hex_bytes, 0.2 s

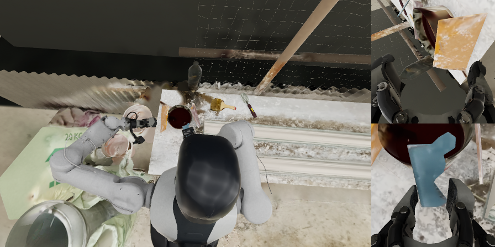R 28 1093 298, -31 53 79, 94 2 35, 44. L -192 1033 340, 85 50 16, -51 85 9, 101. Camera 1172, 1 95 32, 100 -1 0

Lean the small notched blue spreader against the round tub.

7F97EB8738508B876FC3E800800800800800800266
